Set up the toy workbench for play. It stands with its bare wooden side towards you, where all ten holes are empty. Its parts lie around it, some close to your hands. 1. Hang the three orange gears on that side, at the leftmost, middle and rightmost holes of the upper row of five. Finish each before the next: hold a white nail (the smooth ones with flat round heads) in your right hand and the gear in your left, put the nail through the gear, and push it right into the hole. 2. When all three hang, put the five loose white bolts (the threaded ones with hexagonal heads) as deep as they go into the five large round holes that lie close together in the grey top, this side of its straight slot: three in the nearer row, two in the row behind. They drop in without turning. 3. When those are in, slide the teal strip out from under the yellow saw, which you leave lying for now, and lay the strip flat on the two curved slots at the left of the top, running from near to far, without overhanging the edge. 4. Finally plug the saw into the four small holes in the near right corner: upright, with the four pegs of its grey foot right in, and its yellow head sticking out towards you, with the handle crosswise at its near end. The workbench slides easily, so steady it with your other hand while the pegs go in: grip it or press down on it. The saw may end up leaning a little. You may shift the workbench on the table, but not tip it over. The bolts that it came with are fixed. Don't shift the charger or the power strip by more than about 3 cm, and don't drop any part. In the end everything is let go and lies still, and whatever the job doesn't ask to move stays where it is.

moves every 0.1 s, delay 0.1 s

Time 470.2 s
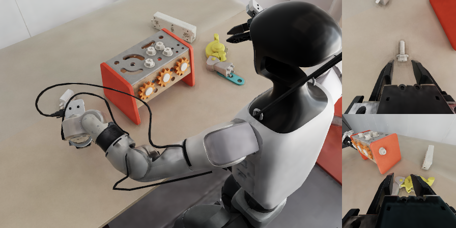C551 R544665464409540506511508599038e605634419 L441688380488587547596499527039e484651340

L500507502
L500508502
L500509502
L500506501
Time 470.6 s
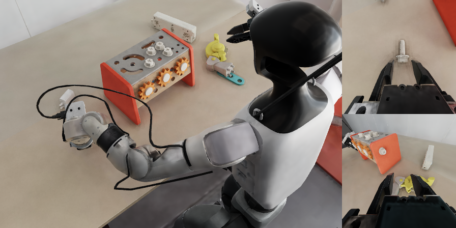C551 R544665464409540506511508599038e605634419 L441691381488587547596499527039e485651341

L500503501
hold
hold
hold
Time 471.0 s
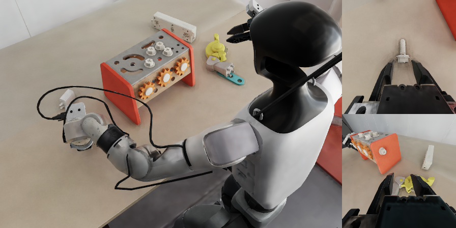C551 R544665464409540506511508599038e605634419 L441691381488587547596499527039e485652341

hold
hold
hold
hold
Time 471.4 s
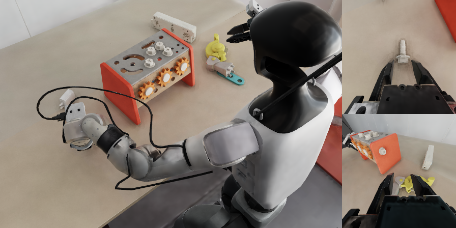C551 R544665464409540506511508599038e605634419 L441691381488587548596498527039e485652341

hold
L500501500500500499468
L500501500500500499468
L500500500500500500481
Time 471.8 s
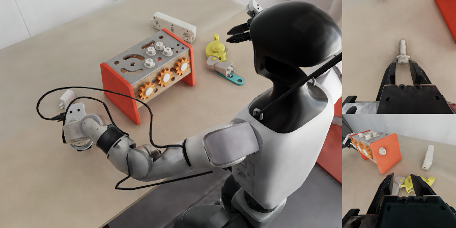C551 R544665464409540506511508599038e605634419 L441692381488587548596497528022e485652341

L501500500499500500486
L501500500499500500486
L501500500499500500486
hold
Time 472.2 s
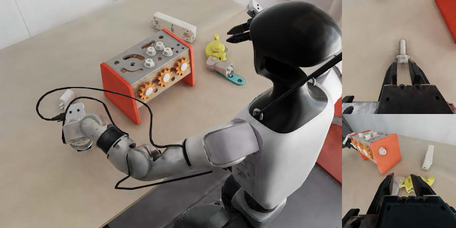C551 R544665464409540506511508599038e605634419 L441692381488587548596497528022e485652341

hold
hold
hold
hold
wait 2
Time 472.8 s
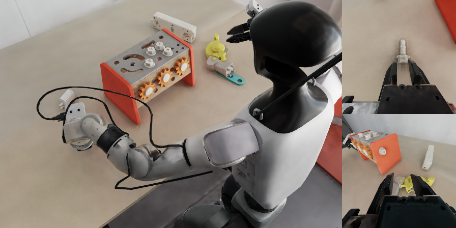C551 R544665464409540506511508599038e605634419 L441692381488587548596498527022e485651340

L502478502501502504490
L504456505502505508490
L507453507503509515490
L509464508504511518490
L511473511505512520490
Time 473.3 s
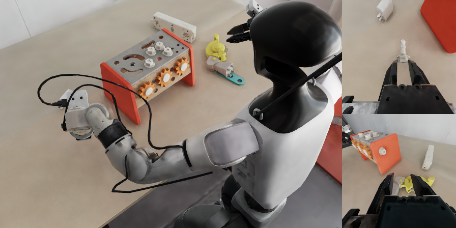C551 R544665464409540506511508599038e605634419 L444679384482584552598510518022e484650337

L507472511506512521490
L505472511506511522490
L506474511506512521490
L507474511507512522490
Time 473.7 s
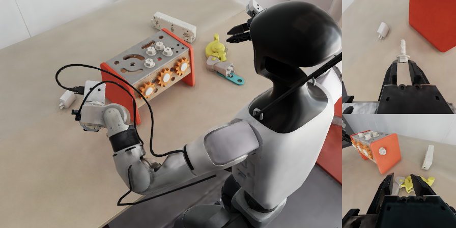C551 R544665464409540506511508599038e605634419 L448671388472575560595532504022e486653333

L507475511507512522490
L507474511506512522490
L507473511506512522490
L508475511506512521490
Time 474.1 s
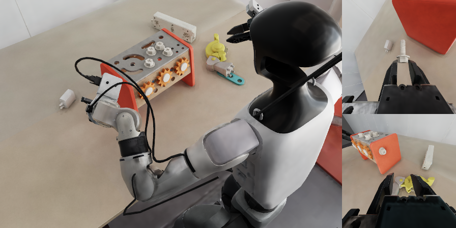C551 R544665464409540506511508599038e605634419 L452664392466563570584554492022e488656330

L508475510506512521490
L508476511505512521490
L509476511504512521490
L509476512504513521490
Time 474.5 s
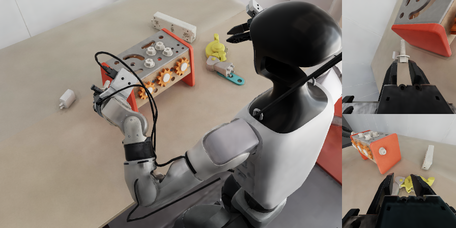C551 R544665464409540506511508599038e605634419 L456656397465551579567572483022e489656327

L510478512503514521490
L511479512503514521490
L512479512502514520490
L513481513501514520490
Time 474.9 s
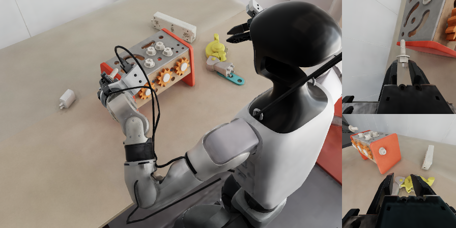C551 R544665464409540506511508599038e605634419 L460649402469540586544586476022e489655327

L514482514500515519490
L513483515500515519490
L514484515499515518490
L514486515497515518490
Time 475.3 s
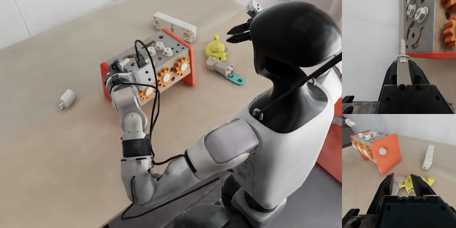C551 R544665464409540506511508599038e605634419 L467643408479534592518594470022e487652328

L513487514496515518490
L512490514494514518490
L512493513493513517490
L511496513491513517490
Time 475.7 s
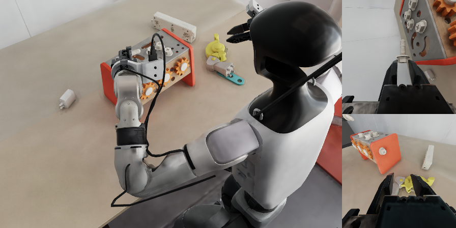C551 R544665464409540506511508599038e605634419 L473637413489535593490593464022e483646331

L510498512490512517490
L509500511489511517490
L508501510488511517490
L507502510487510517490
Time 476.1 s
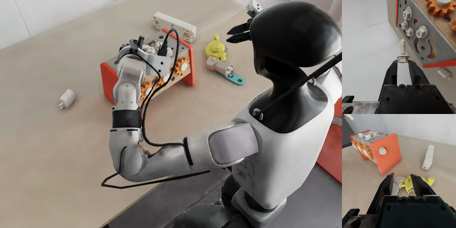C551 R544665464409540506511508599038e605634419 L478635418496543590464583458022e481640338

L506503510487510516490
L506505510486509516490
L506505509486509516490
L506505509486508516490
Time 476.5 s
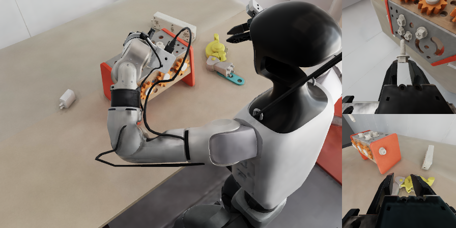C551 R544665464409540506511508599038e605634419 L482634422496556583441566453022e480633346

L506506508486508516490
L506506509486508516490
L505505508485508517490
L505504509485508517490
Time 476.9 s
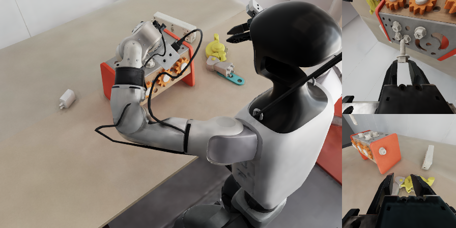C551 R544665464409540506511508599038e605634419 L486635426493567574423543453022e482626354

L505505508485508516490
L505505508486508516490
L505504508486507516490
L505506508486507517490
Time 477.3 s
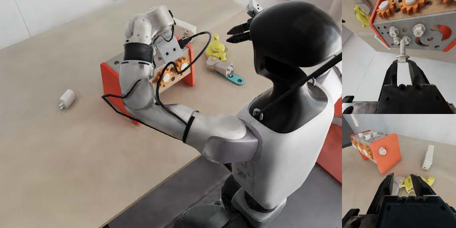C551 R544665464409540506511508599038e605634419 L490635429485576563411518458022e487620363

L505508508487507515490
L501507504490504510490
L498507501495501505490
L498508500
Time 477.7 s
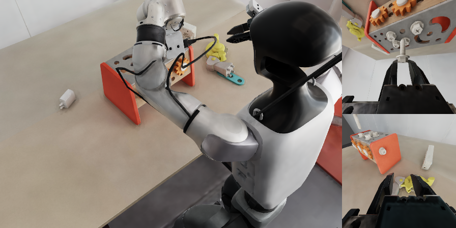C551 R544665464409540506511508599038e605634419 L491637431477580555407499463022e492616369

L500508500
L500507501500500499490
L500506501e498500497
L500505501e498499497
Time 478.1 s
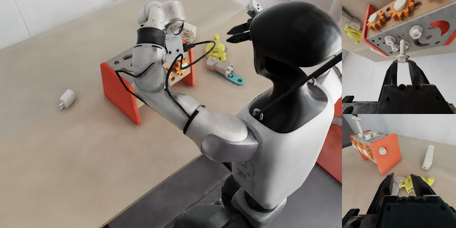C551 R544665464409540506511508599038e605634419 L491641431477581554407498463022e491617369

L500503500
hold
L500498501
L500498501
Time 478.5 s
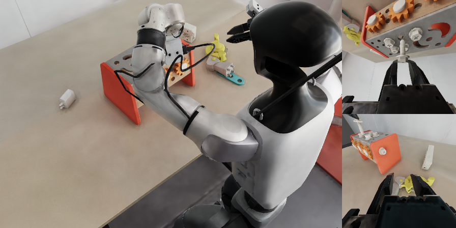C551 R544665464409540506511508599038e605634419 L491642431476581554407497463022e491617368

L500498501
L500498501
L500498501
L500498501
L500498501
L500498501
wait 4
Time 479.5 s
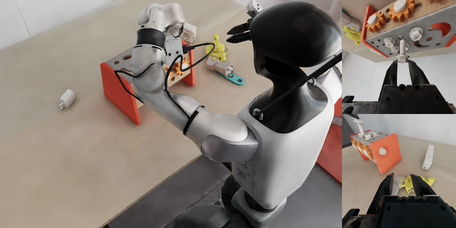C551 R544665464409540506511508599038e605634419 L491642431477581554407498463022e491617368

hold
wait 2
L501501501
L501503501
L501504501
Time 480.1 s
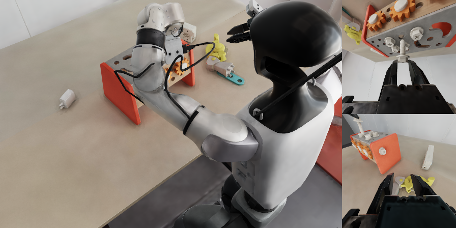C551 R544665464409540506511508599038e605634419 L491641431478581555407499463022e491617368

L500505501
L500506501
L501506501
L501506501
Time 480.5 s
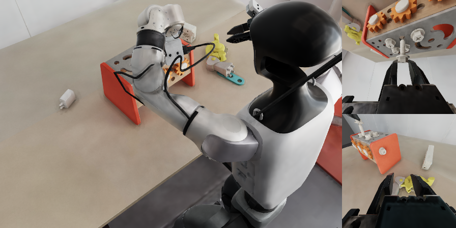C551 R544665464409540506511508599038e605634419 L491643432478581554407500463022e490618368

L501505500
L500505500
L500505500
L498504500
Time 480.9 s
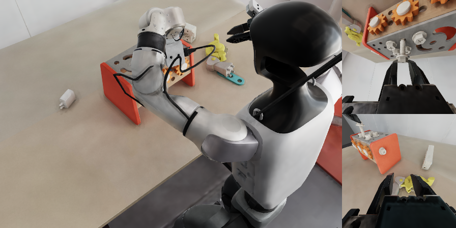C551 R544665464409540506511508599038e605634419 L492645432478581554407500463022e490619368

L498504501
L498504501
L498505501
L498505502
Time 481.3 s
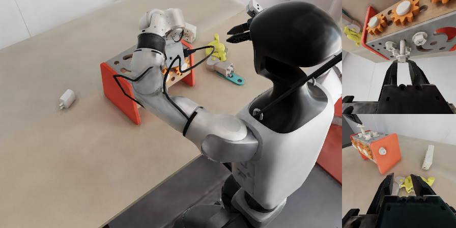C551 R544665464409540506511508599038e605634419 L492645432478581555407500463022e490620368

L498504502
L499504501
L500505501
L500506500
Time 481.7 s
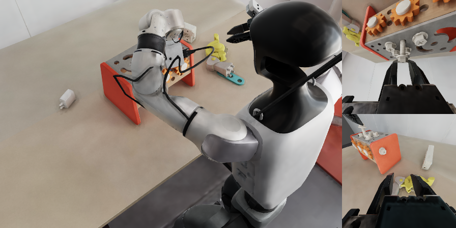C551 R544665464409540506511508599038e605634419 L491646432478581555407500463022e490620368

L500507499
L500505499
L499502500
hold
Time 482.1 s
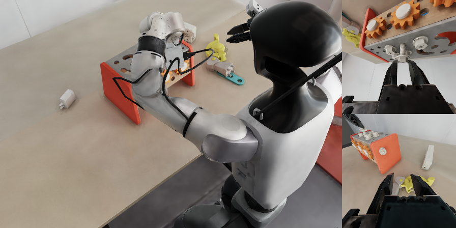C551 R544665464409540506511508599038e605634419 L492648432478581554407499463022e489622368

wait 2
L500504499503500501490
L500506498505500502490
L500507498507499503490
L501504498507499504490
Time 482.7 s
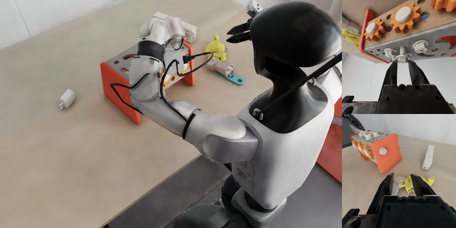C551 R544665464409540506511508599038e605634419 L492651432477579557407500463022e488625366

L501504499508500504490
L501504499508500503490
L500502499506500502490
L500499500504500501514
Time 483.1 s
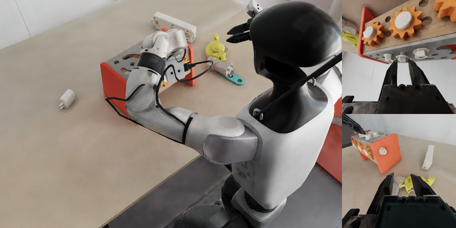C551 R544665464409540506511508599038e605634419 L492653431475574563407500463022e486628363

L500498500502500501511
L499499500501500501508
hold
hold
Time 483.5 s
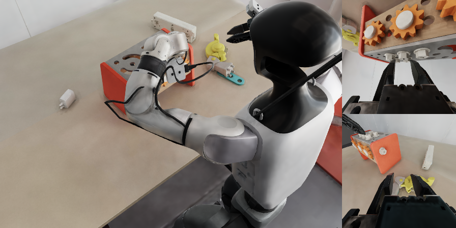C551 R544665464409540506511508599038e605634419 L492652431475572564407500463032e485629362

hold
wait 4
L501489486497502501505
L502478473495505502505
L504488463492509503510
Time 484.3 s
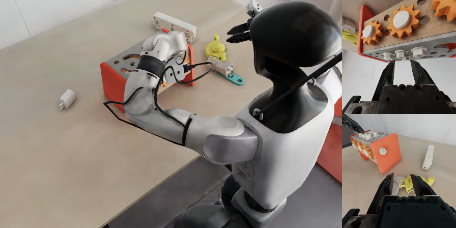C551 R544665464409540506511508599038e605634419 L491649427473573563407497464036e484628360

L506506462491512502508
L505518462491512503505
L503521464490512502505
L503523465490512501500
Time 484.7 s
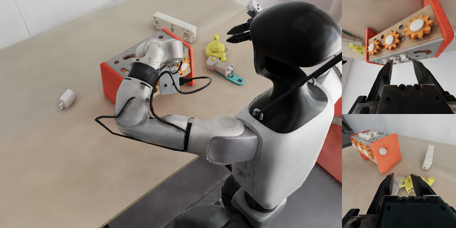C551 R544665464409540506511508599038e605634419 L491652414477578558404490475045e481626351

L501524467489511501500
L499525467488510501500
L498525469488509501500
L496525470488508500500
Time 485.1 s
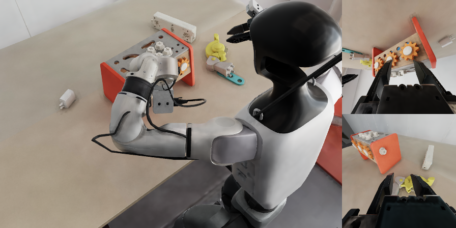C551 R544665464409540506511508599038e605634419 L490660402483585549402487488047e480628343

L497518480492506500500
L497515484493505500500
L497514485494504500500
L497514484494503500500
